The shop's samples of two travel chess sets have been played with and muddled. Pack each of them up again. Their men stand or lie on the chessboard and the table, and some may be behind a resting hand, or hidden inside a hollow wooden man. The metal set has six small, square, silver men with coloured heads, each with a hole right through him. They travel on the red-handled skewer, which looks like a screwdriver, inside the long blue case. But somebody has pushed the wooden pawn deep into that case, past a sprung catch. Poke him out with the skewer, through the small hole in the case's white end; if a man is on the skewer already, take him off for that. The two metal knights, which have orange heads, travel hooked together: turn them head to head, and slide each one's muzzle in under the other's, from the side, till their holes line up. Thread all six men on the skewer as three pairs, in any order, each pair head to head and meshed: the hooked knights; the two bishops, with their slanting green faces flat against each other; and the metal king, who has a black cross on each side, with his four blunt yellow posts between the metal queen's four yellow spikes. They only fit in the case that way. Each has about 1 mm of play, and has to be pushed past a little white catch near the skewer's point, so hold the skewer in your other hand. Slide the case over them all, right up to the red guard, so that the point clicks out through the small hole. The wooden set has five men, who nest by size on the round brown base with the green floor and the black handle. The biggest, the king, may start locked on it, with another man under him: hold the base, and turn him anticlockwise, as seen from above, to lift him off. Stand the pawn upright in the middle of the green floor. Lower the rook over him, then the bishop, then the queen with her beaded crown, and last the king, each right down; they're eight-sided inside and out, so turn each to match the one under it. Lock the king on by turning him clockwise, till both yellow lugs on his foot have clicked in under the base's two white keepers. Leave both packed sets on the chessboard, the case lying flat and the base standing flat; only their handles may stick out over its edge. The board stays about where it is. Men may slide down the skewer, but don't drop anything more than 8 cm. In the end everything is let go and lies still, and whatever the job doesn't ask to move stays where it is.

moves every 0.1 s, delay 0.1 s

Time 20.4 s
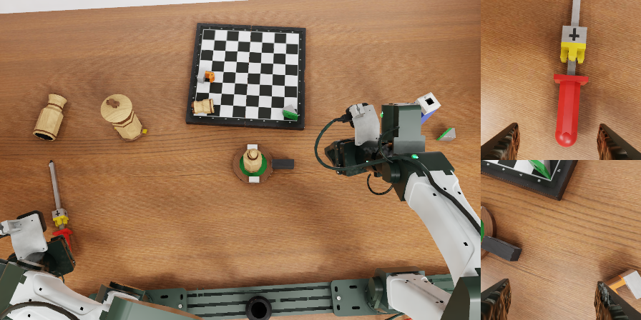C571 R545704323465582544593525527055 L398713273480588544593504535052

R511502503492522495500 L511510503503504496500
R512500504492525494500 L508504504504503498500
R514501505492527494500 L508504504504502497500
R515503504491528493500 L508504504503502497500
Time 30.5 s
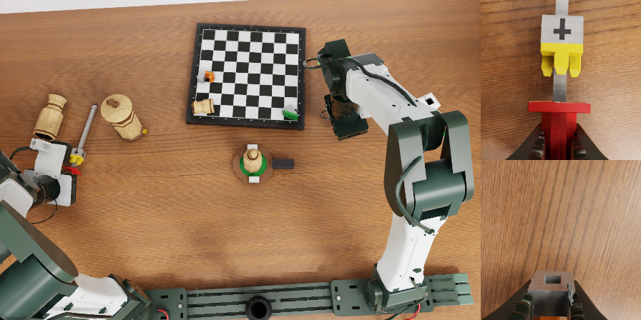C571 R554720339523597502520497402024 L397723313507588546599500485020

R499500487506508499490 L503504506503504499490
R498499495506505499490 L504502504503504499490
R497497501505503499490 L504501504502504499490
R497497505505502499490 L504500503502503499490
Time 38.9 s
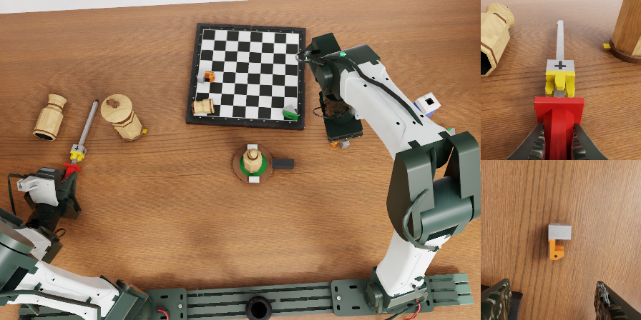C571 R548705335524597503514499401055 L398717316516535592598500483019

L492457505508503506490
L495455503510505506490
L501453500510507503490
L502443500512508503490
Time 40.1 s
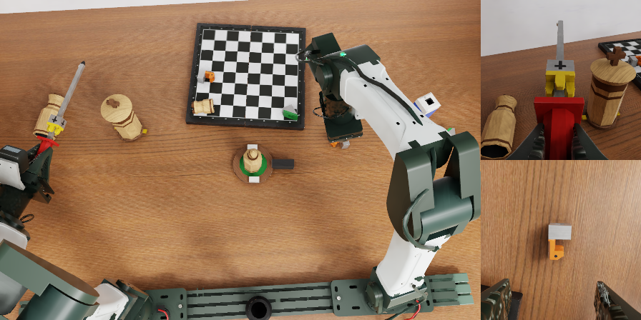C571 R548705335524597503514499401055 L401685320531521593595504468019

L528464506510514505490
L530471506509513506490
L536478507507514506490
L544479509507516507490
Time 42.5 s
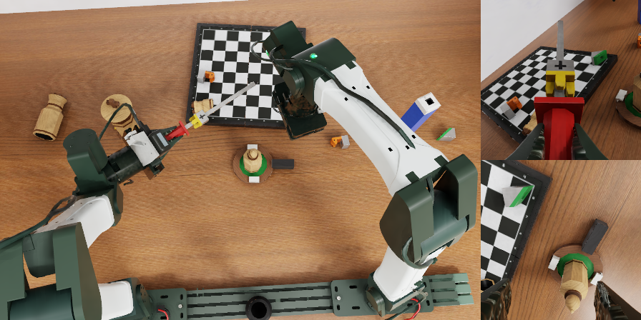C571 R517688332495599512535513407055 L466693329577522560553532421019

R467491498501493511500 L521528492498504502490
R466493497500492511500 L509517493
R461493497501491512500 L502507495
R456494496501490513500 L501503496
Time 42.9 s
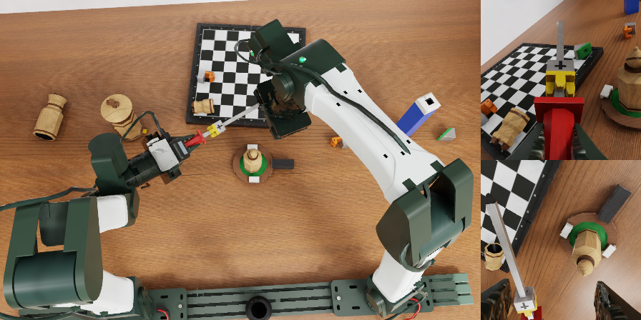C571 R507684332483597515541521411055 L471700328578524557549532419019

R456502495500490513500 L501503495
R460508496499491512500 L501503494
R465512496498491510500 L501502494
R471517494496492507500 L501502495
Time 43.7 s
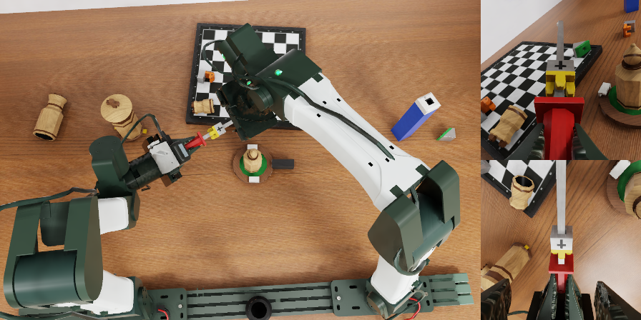C571 R489682332463591519547536419055 L471701327578524557550531419020

R495532496494499498500
R495532496494499498500
R495531496494499498500
R495530496494499498500
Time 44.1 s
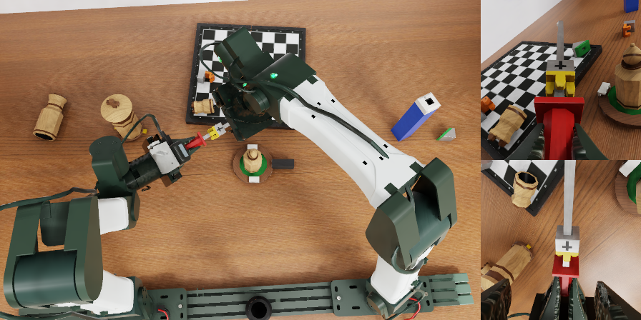C571 R487684332463591518548536420055 L471701327578524557550531419020

R496530496494500498500
R498528496494500498500
R500525495494500498500
R500523496494500498500
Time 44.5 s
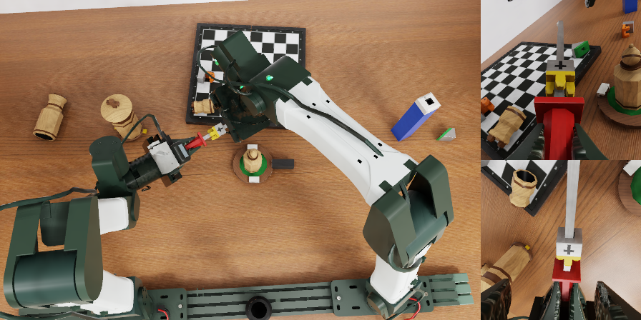C571 R486686332463591518548536420055 L472701327579524557549531419020

R500523496494500498500
R500522496494500498500
R500522496494500498500
R500519496495500498500
R500511497497500499500
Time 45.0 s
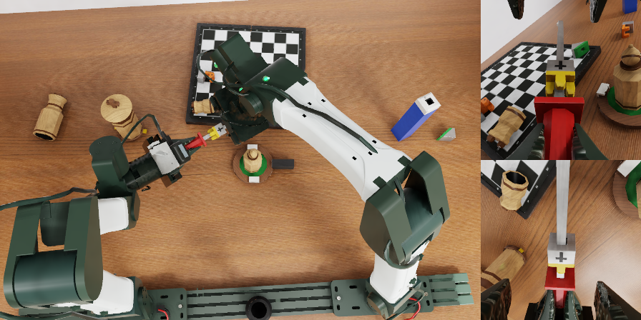C571 R486691331464592514549531419055 L472701327579524557549531419020

R500504499
hold
hold
hold
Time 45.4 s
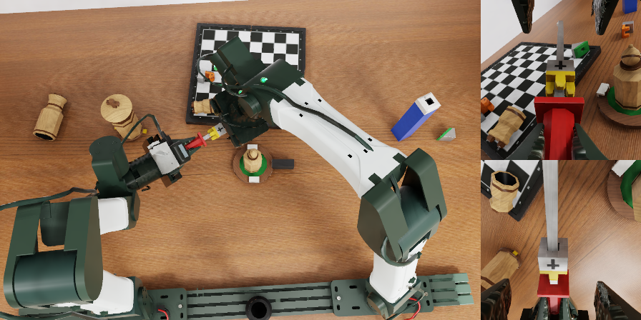C571 R486692331464592513549531418055 L472701327579524557549531419020

R497507502
R493514503
R492520502
R493520500
R495516501
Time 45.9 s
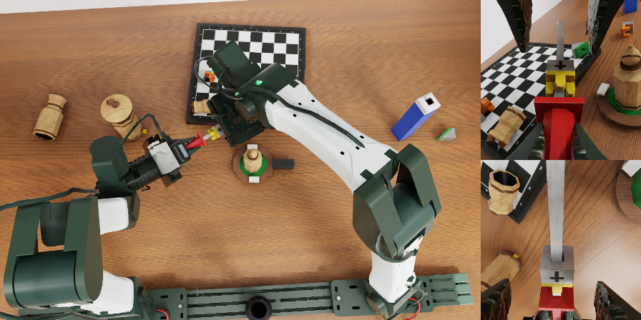C571 R483697332464592513549531419055 L472700327579524557549531419020

R497508501
R497507501501500499500
R497507501
R497509501
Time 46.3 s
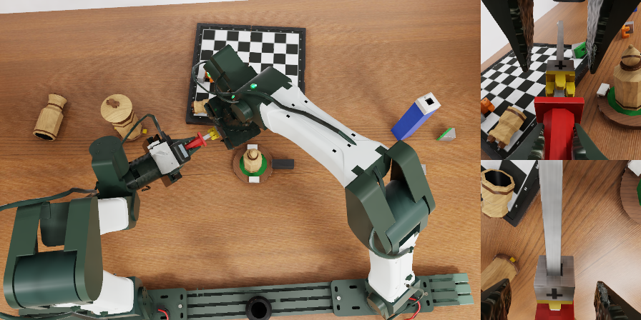C571 R482699332463592514549532419055 L472700327579524557549531419020

R498510501
R497510501
R498508501
R499505501
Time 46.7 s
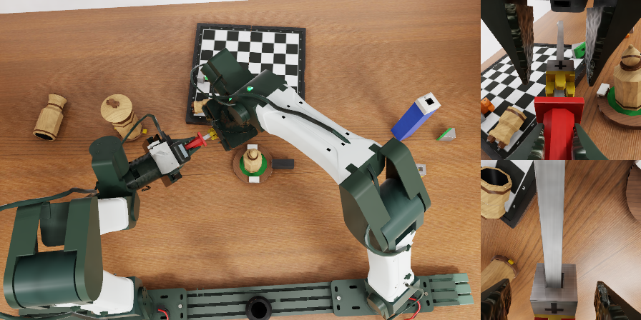C571 R481702333463592513549531419055 L472700327579524557549531419020

R501503501
R501502501501501499460
R501502501501501499460
R501501501501501499465
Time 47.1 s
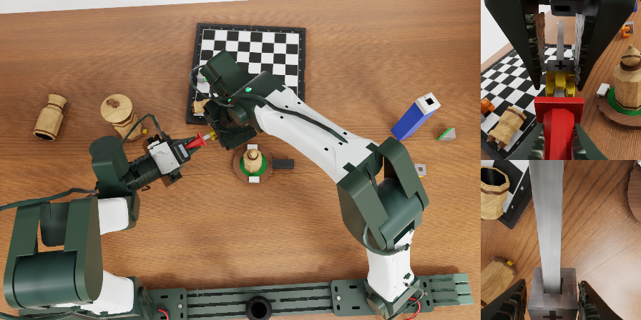C571 R481702333463592513549531419024 L472701326579524557549531419020

R501500501501500499477
R501500501501500499477
R501500501501500499477
hold
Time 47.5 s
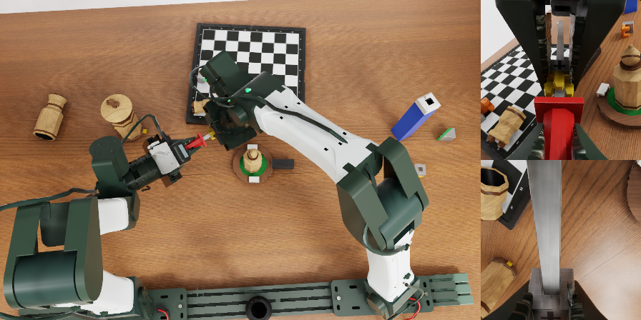C571 R481702333464592513549531419024 L472701326579524557549531419020

hold
hold
hold
R504500502502502498490
R507499504503504496490
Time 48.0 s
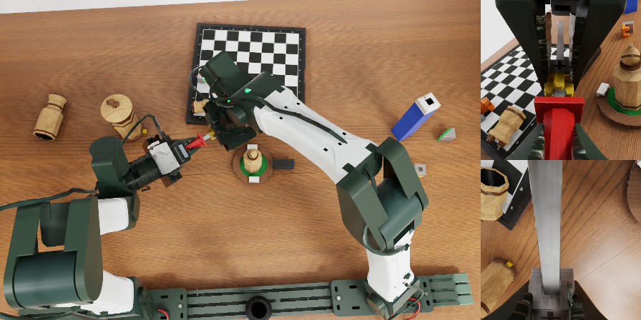C571 R480702333464592514549531419024 L472701326579524557549531419020

R507499503503504496490
R507499503502504497490
R506499503501503498490
R506499503501503498490
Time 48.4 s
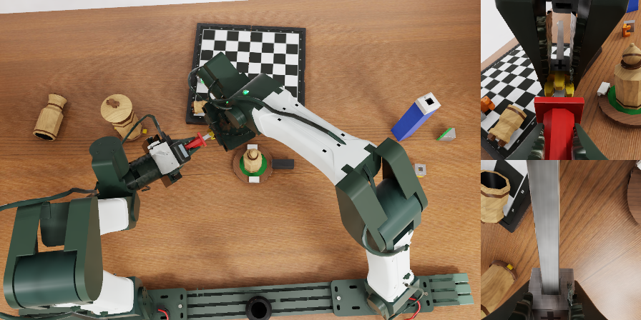C571 R480703333465593515549532419024 L471701327578525557550531419020

R506499503501503498490
R506499503501502498490
R506499503501502498490
R505499502501502498490
R511499505
R517499510
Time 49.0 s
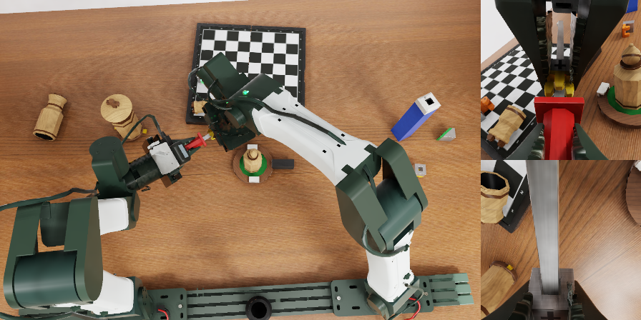C571 R481703332466593516548531418024 L472701326579524557549531419020

R521499513
R525498517
R528498519
R527499518
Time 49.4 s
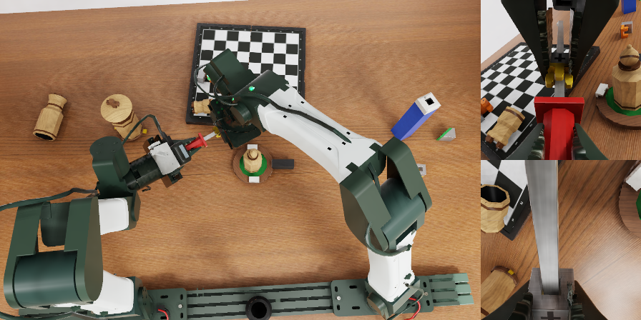C571 R485702335467593515547530417024 L472701326579524557549531419020

R527498518
R527498518
R527498518
R527497518503500499490
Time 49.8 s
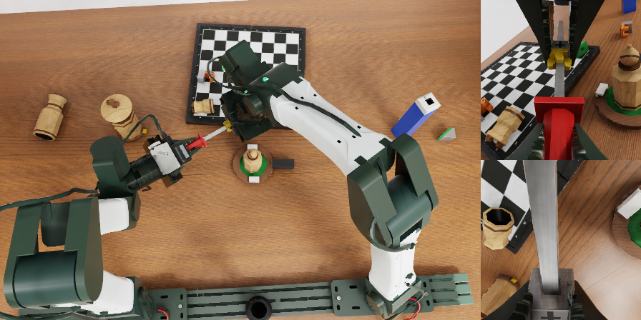C571 R490702338466593515547530417024 L472701326579524557549531419020

R527497518503500499490
R527497518503500499490
R527497519503500499490
R528496519503500499490
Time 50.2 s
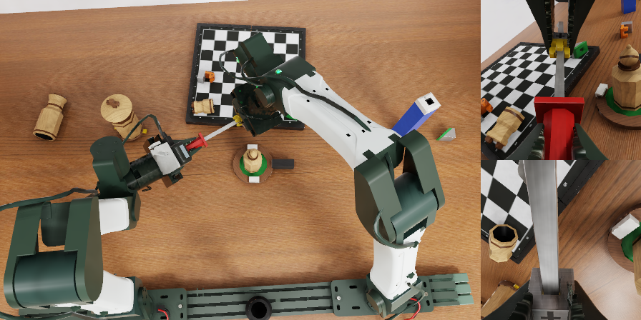C571 R496703341466593514547530417024 L472701326579524556549531418020

R528496519503499498490
R528496520504499498490
R526495520504500499490 L499500502
R526495521504500499490 L498501502
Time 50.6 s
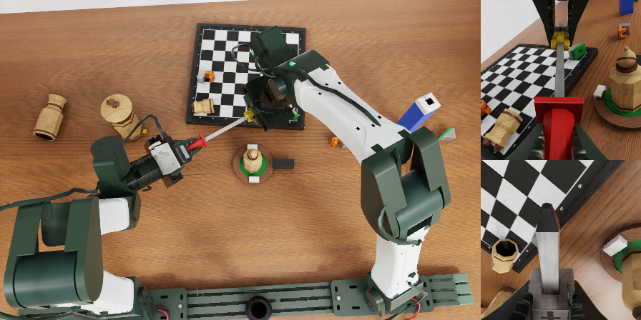C571 R501703344466593514547530417024 L473700326580524556548531418020

R526495521504500499490 L498501502
R525495522504500498490 L498501502
R524495522504500498490 L498502502
R523495523504500499490 L497502502
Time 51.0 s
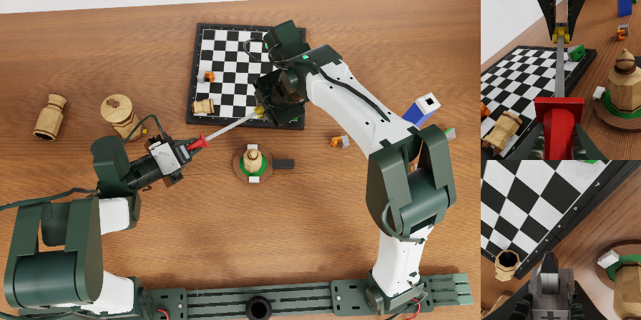C571 R506702346466593513548529417024 L473700326580523555547531418020

R524495525504501499490 L497502502
R524496525504501499490 L497503503499497501490
R524496525504501499490 L497503502499497501490
R521496522503499500490 L497503502
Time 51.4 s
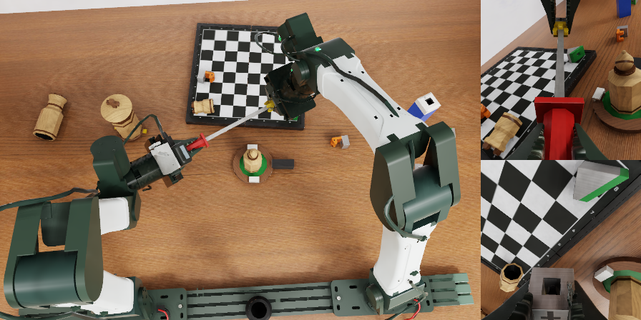C571 R514702351470594517546530416024 L473700326580523555547531418020

R510495516502497503490 L498503501
R502494512502495505490 L499502500
R497492512502495506490 L501501498
R496491512502495506490 L502500497
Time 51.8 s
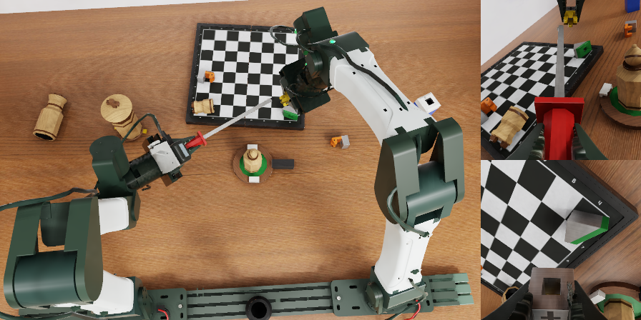C571 R521703353473595516546528416024 L471700327578524558550532419019

R496491513502496507490 L503500497
R497491512502496507490 L502500497
R497491512502496507490 L502500497
R494491510502496507490 L502500497
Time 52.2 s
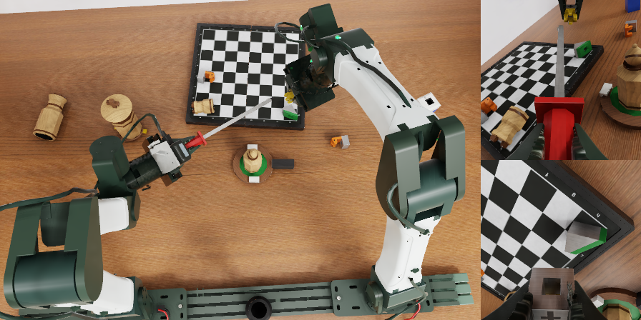C571 R523703355474595517546527416024 L471700327578524558550532419020

R490491509502495507490 L502500497
R489491508502495508490 L502500497
R488491508502496508490 L502500498
R488491507502496508490 L502501498
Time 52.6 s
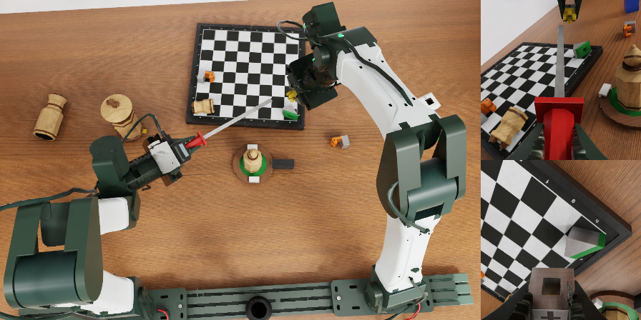C571 R524703355474595517547527416024 L472700327578524557549532419020

R488491507502496508490 L501501499
R489492506502497507490
R491494503501497506490
R493496501500498504490
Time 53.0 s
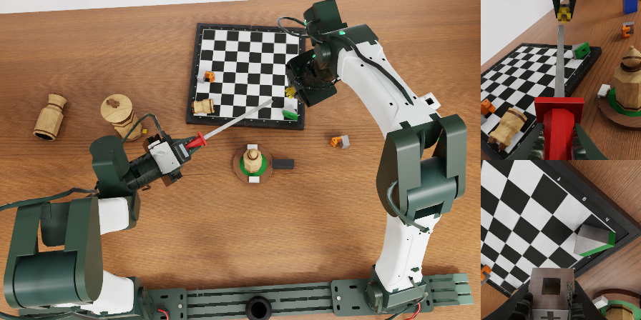C571 R522701357470594518547531417024 L472700327579524557549532419020

R496498501500499503490
hold
hold
hold
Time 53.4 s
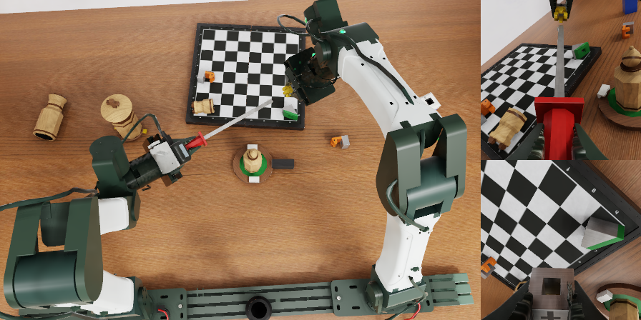C571 R521701357467593517547532418024 L472700327579524557549532419020

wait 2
R502492493502492498490
R504482486504485497490
R505482480504478496490
R505480480505475496490
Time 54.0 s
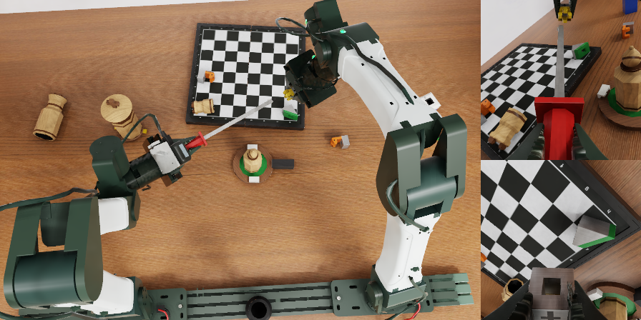C571 R522701353468594512557529423024 L472700327579524557549532419020

R505480479506473496490
R504482479506472496490
R504484479506471496490
R504487477505471496490
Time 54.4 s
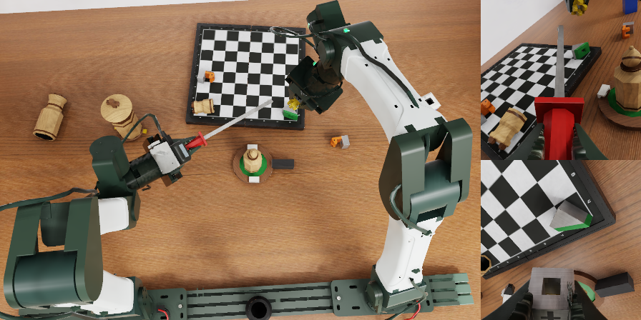C571 R524699347470595505576527441024 L472700327579524557549532419020

R504490476505471496490
R505491475505471496490
R507494473504471495490
R508497471503471494490
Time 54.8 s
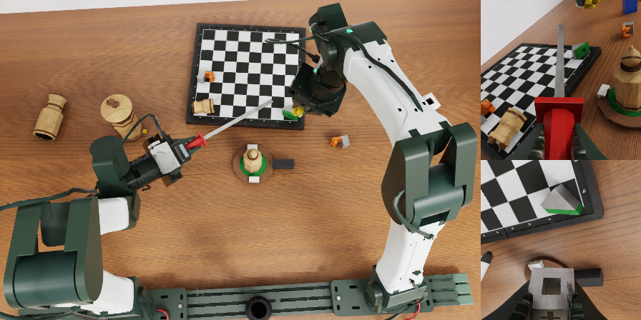C571 R525698342471596500589527464024 L472700327579524557549532419020

R507499471502471493490
R507499471502471493490
R506499471503470493490
R508499471503471493490
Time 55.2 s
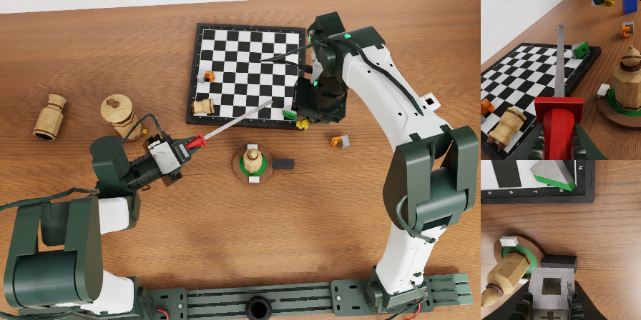C571 R527700336476597493597523490024 L472700327579524557549531419020

R508499471503471493490
R509500471503471492490
R509501471502471492490
R509501470502471492490
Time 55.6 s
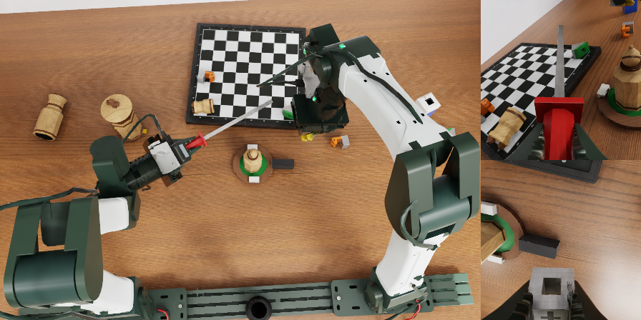C571 R529701329484598490597518517024 L472700327579524557549531419020

R510501471502471493490
R510501471502471493490
R510502472502471493490
R510503473502471492490
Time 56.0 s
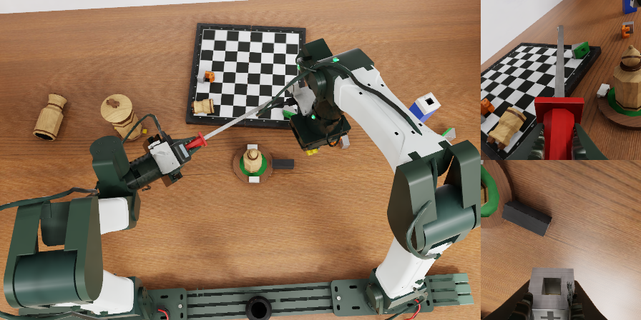C571 R531703321492599487590513543024 L472700327579524557549531419020

R510503473502471492490
R510504474502471492490
R510504475502471493490
R511504475502471493490
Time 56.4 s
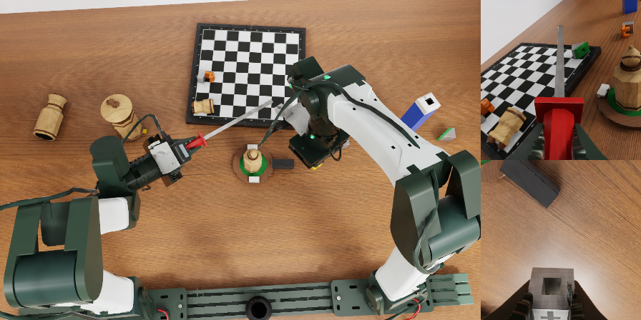C571 R532705314502599487575508566024 L472700327579524557549531419020

R511505475502472493490
R511505475502472493490
R511508474501472492490
R512510474501471492490
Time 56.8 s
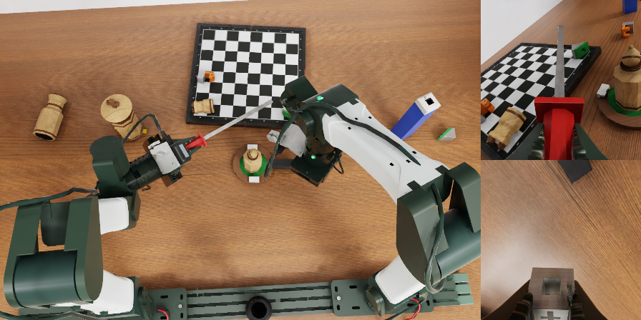C571 R534708308510599489554504584024 L472700327579524557549531419020

R512512474500471492490
R513513475500472491490
R513514475500472491490
R514515475500472491490
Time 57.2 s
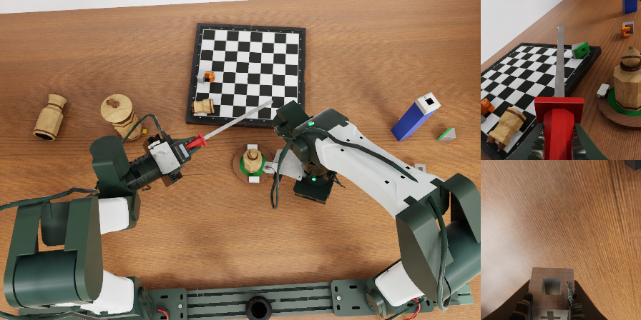C571 R536713301518598493529502596024 L472700327579524557549531419020

R513517479500477493490
R511517484500482494490
R510516487500487495490
R510514488500490495490
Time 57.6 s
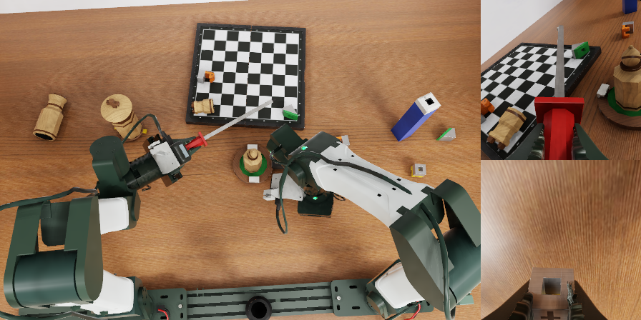C571 R537719297522597497510501600024 L472700327579524557549531419020

R510509490500493495490
R509508491499495496490
R508509492499497496490
R508511492499497496490
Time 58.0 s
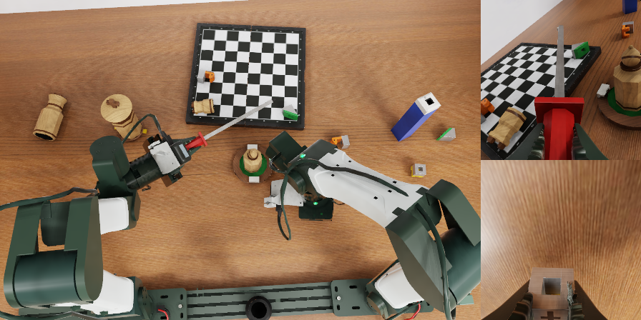C571 R537721297523597499505500600024 L472700327579524557549531419020

R509513491499498496490
R509512490499498496490
R509510490498498496490
R508507490498498496490
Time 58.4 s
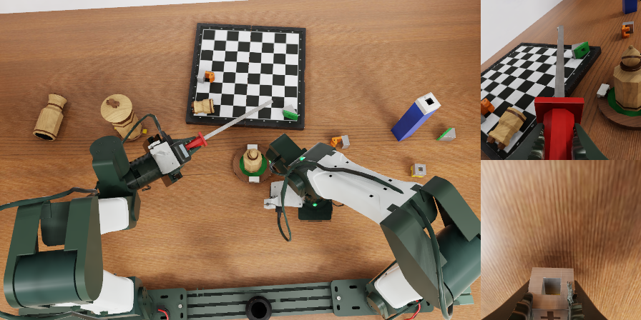C571 R537724297523597499505500600024 L472700327579524557549531419020

R508505491498498496490
R508504491499499496490
R508504491499499496490
R508504491499499496490
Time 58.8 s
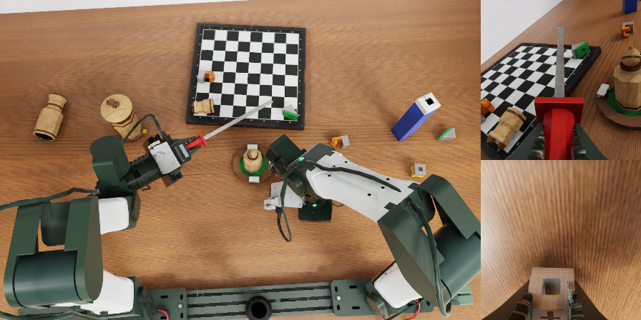C571 R538725296524597499504500600024 L472700327579524557549531419020

R506503494499499497490
R504501497
R502500498
hold
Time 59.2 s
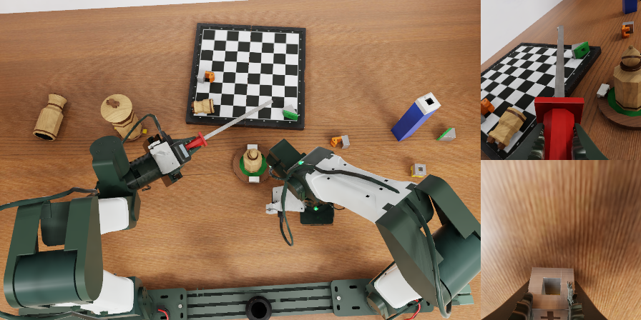C571 R539726295526597498503501600024 L472700327579524557549531419020

hold
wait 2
R500500500500500500540
R500500500500500500540
R500500500500500500531
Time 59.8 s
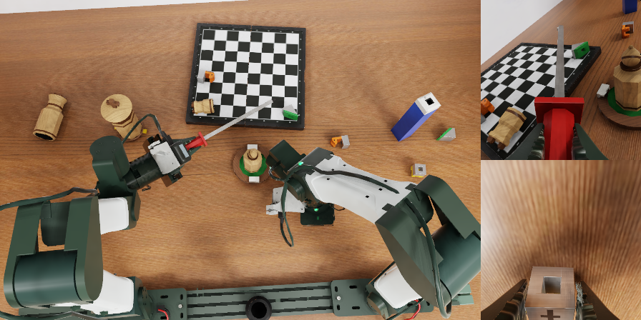C571 R539726295526597498503501600061 L472700327579524557549531419020

hold
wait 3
R493489506503500503500
R487478513506501505500
R483463512506501505500
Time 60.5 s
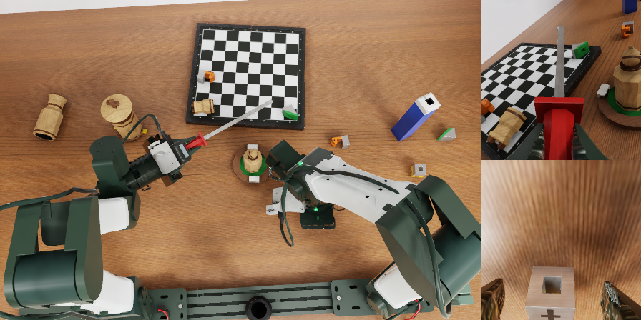C571 R539725294526596498503501600063 L472700327579524557549531419020

R480452512506500506500
R493454510508503509500
R507461508509506513500
R517467510511509516500
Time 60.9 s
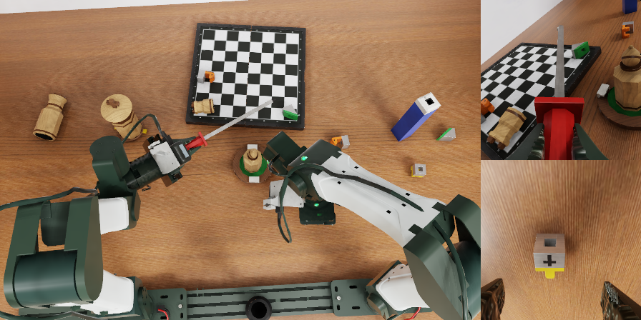C571 R537711297520598505505493600063 L472700327579524557549531419020

R523475510510509518500
R524482509510507518500
R522484510510506519500
R520485509510504520500
